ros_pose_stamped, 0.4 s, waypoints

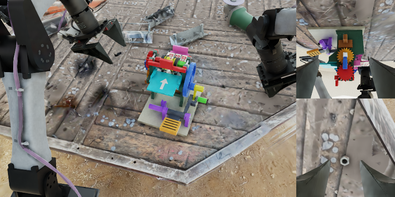R 415 -284 22, 4 -54 -84, -100 -7 0, 50. L 407 212 152, -9 -33 -94, 97 -24 0, 85. Camera -82 1 558, 61 15 -78, 15 -99 -8
right_pose: {position: {x: 0.4146, y: -0.2842, z: 0.0219}, orientation: {x: 0.700, y: -0.656, z: 0.207, w: 0.191}}
right_gripper: {position: 0.0499}
left_pose: {position: {x: 0.4071, y: 0.2120, z: 0.1518}, orientation: {x: 0.776, y: 0.605, z: -0.139, w: 0.107}}
left_gripper: {position: 0.0854}

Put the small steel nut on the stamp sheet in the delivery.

right_pose: {position: {x: 0.4146, y: -0.2868, z: 0.0171}, orientation: {x: 0.705, y: -0.651, z: 0.205, w: 0.193}}
right_gripper: {position: 0.0491}
left_gripper: {position: 0.0860}
